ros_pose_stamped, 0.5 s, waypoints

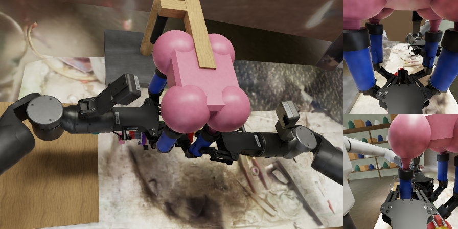R 336 -38 223, -1 99 13, 99 3 -10, 30. L 407 1 180, 5 -100 -6, -100 -5 0, 8. Camera 154 193 707, 43 -30 -85, -11 -95 28
right_pose: {position: {x: 0.3358, y: -0.0375, z: 0.2225}, orientation: {x: -0.485, y: -0.446, z: -0.501, w: 0.561}}
right_gripper: {position: 0.0298}
left_pose: {position: {x: 0.4067, y: 0.0006, z: 0.1804}, orientation: {x: 0.527, y: -0.500, z: 0.497, w: 0.475}}
left_gripper: {position: 0.0079}

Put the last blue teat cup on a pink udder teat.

right_pose: {position: {x: 0.3398, y: -0.0362, z: 0.2318}, orientation: {x: -0.470, y: -0.457, z: -0.516, w: 0.552}}
right_gripper: {position: 0.0000}
left_pose: {position: {x: 0.4066, y: 0.0005, z: 0.1804}, orientation: {x: 0.527, y: -0.500, z: 0.497, w: 0.475}}
left_gripper: {position: 0.0000}
